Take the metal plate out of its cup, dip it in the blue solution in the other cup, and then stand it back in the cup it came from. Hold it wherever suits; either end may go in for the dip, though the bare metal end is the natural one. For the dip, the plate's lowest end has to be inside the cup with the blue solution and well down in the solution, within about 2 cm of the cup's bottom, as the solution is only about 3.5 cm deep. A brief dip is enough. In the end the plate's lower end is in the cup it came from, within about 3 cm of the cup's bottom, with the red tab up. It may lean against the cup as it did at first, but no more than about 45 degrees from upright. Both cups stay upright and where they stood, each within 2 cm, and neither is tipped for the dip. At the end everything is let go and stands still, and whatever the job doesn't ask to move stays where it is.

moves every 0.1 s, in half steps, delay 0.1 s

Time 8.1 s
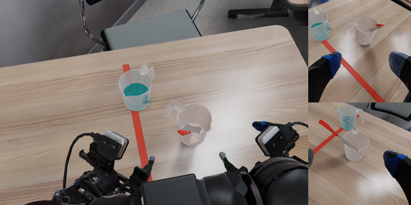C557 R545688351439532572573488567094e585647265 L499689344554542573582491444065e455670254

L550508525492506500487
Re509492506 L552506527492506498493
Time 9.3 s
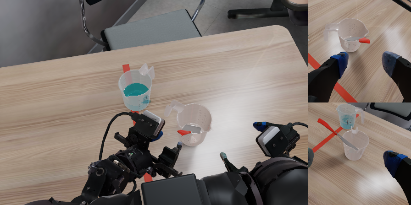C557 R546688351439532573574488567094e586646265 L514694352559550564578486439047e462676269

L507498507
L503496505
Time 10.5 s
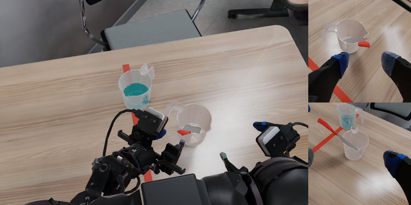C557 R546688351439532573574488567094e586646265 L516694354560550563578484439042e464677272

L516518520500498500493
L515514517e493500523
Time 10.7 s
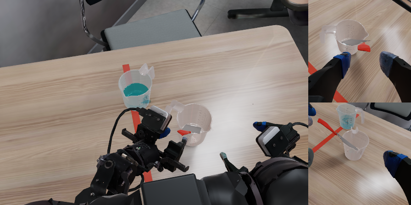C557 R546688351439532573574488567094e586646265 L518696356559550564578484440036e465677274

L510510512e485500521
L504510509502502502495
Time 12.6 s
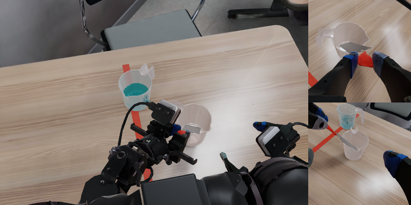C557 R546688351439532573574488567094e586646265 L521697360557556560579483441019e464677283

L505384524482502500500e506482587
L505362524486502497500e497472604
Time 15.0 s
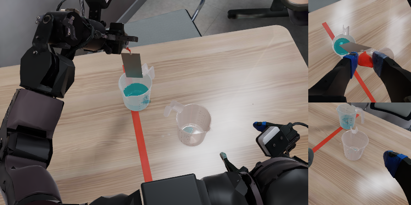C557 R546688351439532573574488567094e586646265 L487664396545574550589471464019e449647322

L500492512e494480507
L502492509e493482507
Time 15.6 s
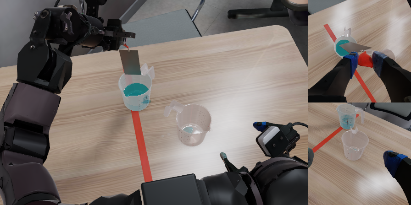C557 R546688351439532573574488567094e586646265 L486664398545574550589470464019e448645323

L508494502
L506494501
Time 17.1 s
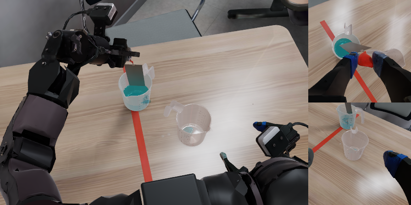C557 R546688351439532573574488567094e586646265 L488681398546574549588470463019e450651320

L499532496
L501526496
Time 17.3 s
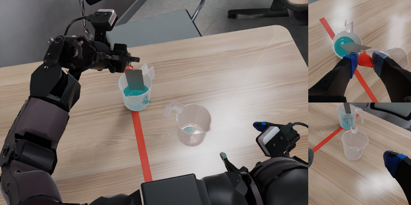C557 R546688351439532573574488567094e586646265 L488683398546574549588470463019e450651320

L501524496
L499526496
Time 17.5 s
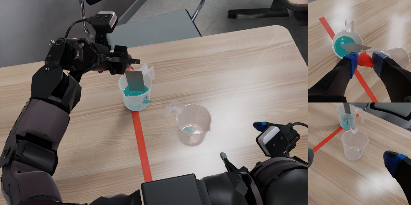C557 R546688351439532573574488567094e586646265 L488685398546574549588470463019e451652320

L499526496
L499524496
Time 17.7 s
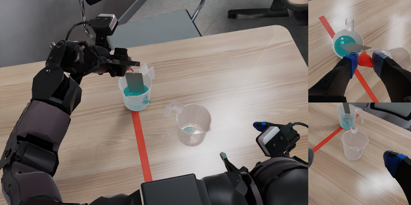C557 R546688351439532573574488567094e586646265 L488687398546574549588470463019e451652319

L499524496
L498520498
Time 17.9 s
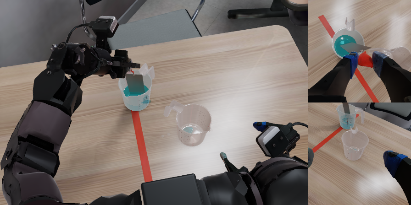C557 R546688351439532573574488567094e586646265 L488688398546574549588470463019e451653319

L501514496
L501508496
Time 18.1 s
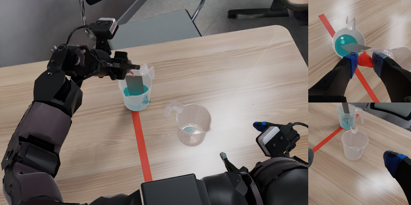C557 R546688351439532573574488567094e586646265 L488689398546574549588470463019e451653319

L498506498
L498506498
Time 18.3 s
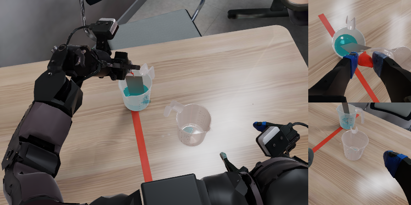C557 R546688351439532573574488567094e586646265 L488689398546574549588470463019e451653319

L500506498
L500506498
L500504498
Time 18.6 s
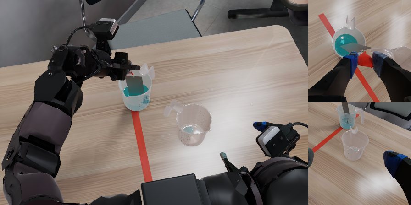C557 R546688351439532573574488567094e586646265 L488689398546574549588470463019e451653319

hold
hold
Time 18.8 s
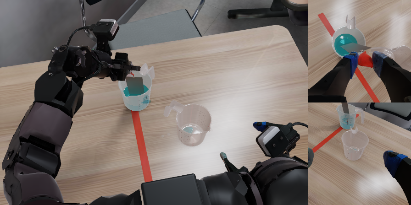C557 R546688351439532573574488567094e586646265 L488690397546574549588470463019e451653319

hold
L498474500
L498448500
L500408502
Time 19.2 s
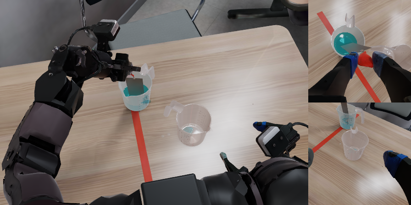C557 R546688351439532573574488567094e586646265 L488688396546576547588470463019e451652319

L496374507
L516374493507500497500
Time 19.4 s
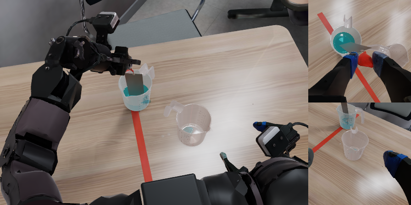C557 R546688351439532573574488567094e586646265 L488677396545576547588470463019e450650321

L532392474507502497500
L546440454507506495500
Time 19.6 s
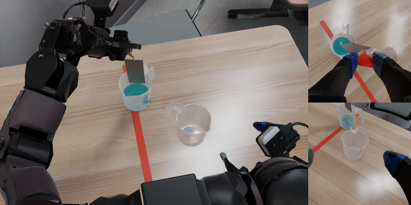C557 R546688351439532573574488567094e586646265 L491667394546575548588470462019e449648321

L549478449509508496500
L550500445507508497500
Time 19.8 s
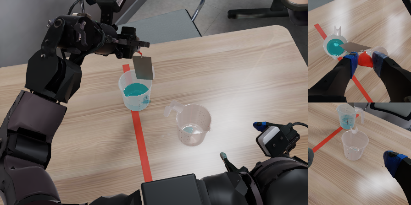C557 R546688351439532573574488567094e586646265 L496663390549572549586470458019e448649320

L535502460
L537500461504504499500
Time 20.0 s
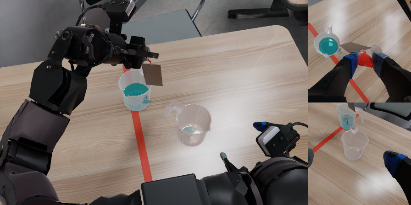C557 R546688351439532573574488567094e586646265 L501663385551571549584471455019e448652318

L542502454504504499500
L555504444505508497500e495514487
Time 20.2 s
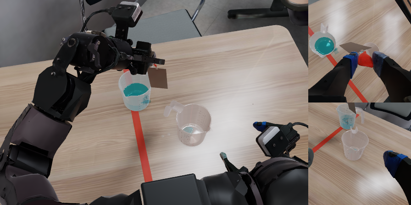C557 R546688351439532573574488567094e586646265 L504664381551570549584471454019e448653317

L538500463505506497500e491504492
L534500462504506499500
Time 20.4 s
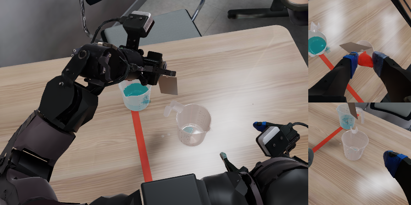C557 R546688351439532573574488567094e586646265 L509664376553569549582472450019e448654316

L542500456502506500500
L555500444502508498500
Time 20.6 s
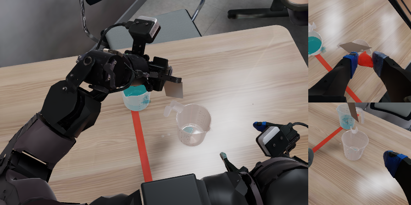C557 R546688351439532573574488567094e586646265 L512664373554568549582472449019e448655316

L541498459502506498500
L529526469504504499500
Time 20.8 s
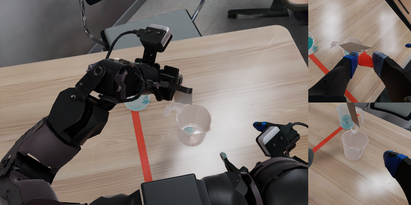C557 R546688351439532573574488567094e586646265 L517664368556568548580473446019e449657315

L522550474506502499500
L525566466502502500500
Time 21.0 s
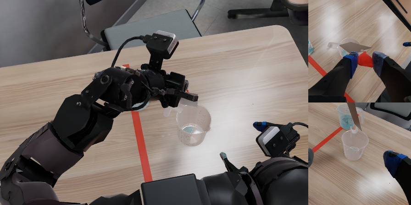C557 R546688351439532573574488567094e586646265 L520669366556566550579474445019e450659313

L513568478504500501500
L505570487506500499500
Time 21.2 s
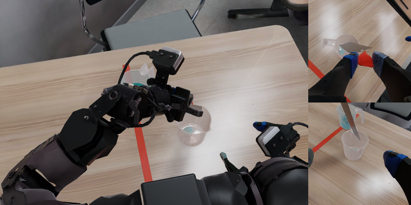C557 R546688351439532573574488567094e586646265 L522675364556565551579475444019e450662309

L498572489504500501500
L497552493
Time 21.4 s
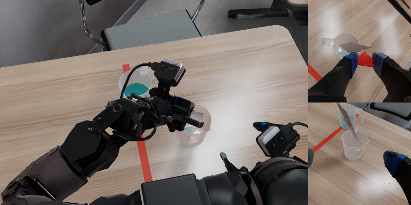C557 R546688351439532573574488567094e586646265 L522682363557564552579476444019e450665306

L498540498502498500500
L498534502506498499500e505516475
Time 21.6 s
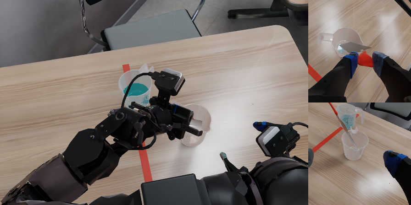C557 R546688351439532573574488567094e586646265 L522685363557563554579477444019e450666303

L497540495502500500500
L498532498502498498500
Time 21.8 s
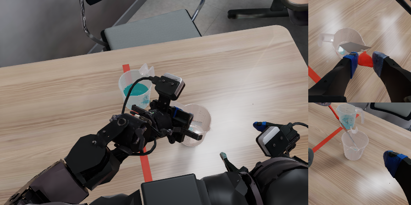C557 R546688351439532573574488567094e586646265 L522689362557563553579477443019e450668301

L497520504
L498520500
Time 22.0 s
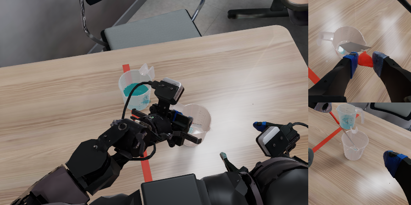C557 R546688351439532573574488567094e586646265 L522691363557561556580477444019e450669300

L498520500502500500500
L498518500
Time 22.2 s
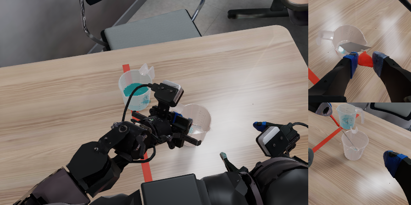C557 R546688351439532573574488567094e586646265 L522692363557560556580478444019e450669299

L496518499502500500500
L496516501
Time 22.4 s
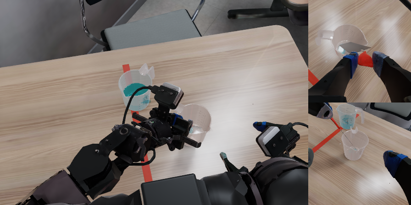C557 R546688351439532573574488567094e586646265 L522694363557560556579478443019e450669299

L496512499
L498506500
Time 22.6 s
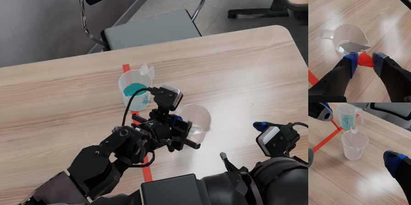C557 R546688351439532573574488567094e586646265 L522695363557560557580478443019e450669298

hold
hold
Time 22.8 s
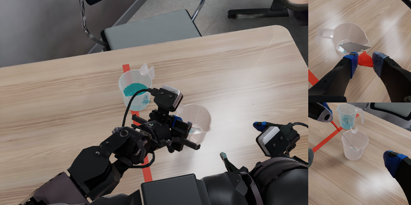C557 R546688351439532573574488567094e586646265 L522695363557560557579478443019e451670298

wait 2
L498500500502500500519
L498500500502500500519
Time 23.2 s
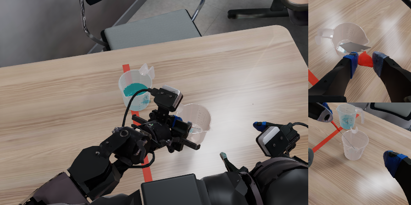C557 R546688351439532573574488567094e586646265 L522695363557559557580479443025e450669298

L498500500500500500513
hold
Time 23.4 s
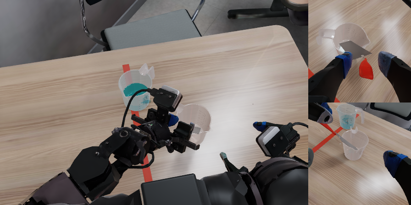C557 R546688351439532573574488567094e586646265 L522696363556560557580479443037e450669298

hold
hold
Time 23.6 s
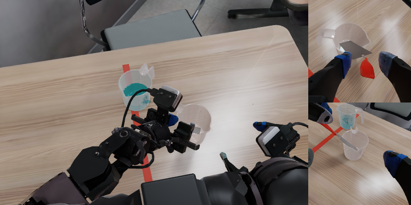C557 R546688351439532573574488567094e586646265 L522696363557560557580479443037e450669298

hold
L491492492
L483484484
L473472472500500500511
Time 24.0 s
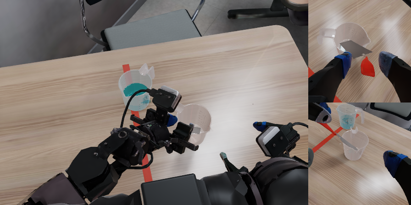C557 R546688351439532573574488567094e586646265 L520695361557560557579480442037e448669297

L466462466500498500511
L467464471500498500510
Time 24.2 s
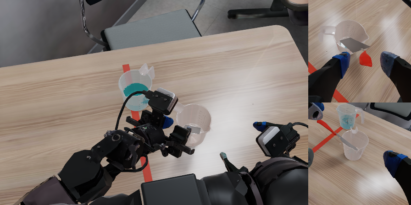C557 R546688351439532573574488567094e586646265 L517691358557560557579480442047e445668295

L476470477498498498505
L486484489
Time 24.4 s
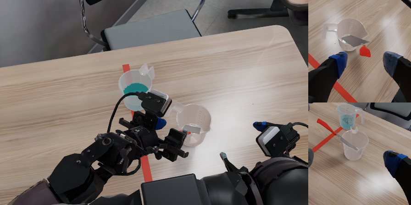C557 R546688351439532573574488567094e586646265 L515688355557560556579480442051e442667293

L495494497
hold
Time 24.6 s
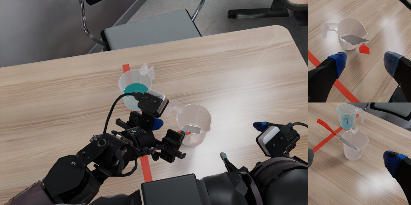C557 R546688351439532573574488567094e586646265 L514688355557559556579480442052e442667293

hold
hold
hold
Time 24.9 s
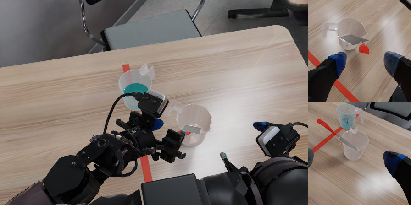C557 R546688351439532573574488567094e586646265 L514688355557560556579479442052e442667293

hold
hold
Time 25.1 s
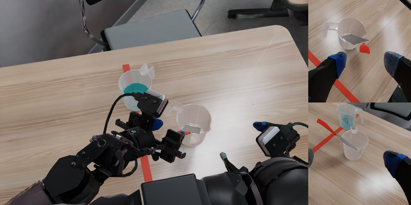C557 R546688351439532573574488567094e586646265 L514688355557560557579479443052e442667293

hold
hold
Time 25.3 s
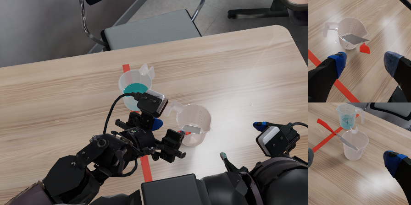C557 R546688351439532573574488567094e586646265 L514688355557560557579479443052e442667293

hold
hold
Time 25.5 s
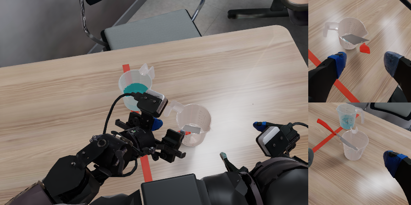C557 R546688351439532573574488567094e586646265 L514688355557560557579479443052e442667293

hold
hold
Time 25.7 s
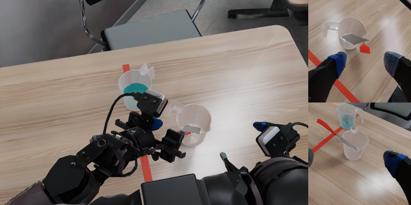C557 R546688351439532573574488567094e586646265 L514688355557560557579479443052e442667293

hold
hold
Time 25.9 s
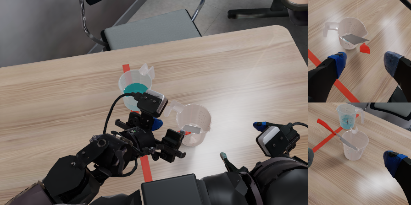C557 R546688351439532573574488567094e586646265 L514688355557560557579479443052e442667293

done
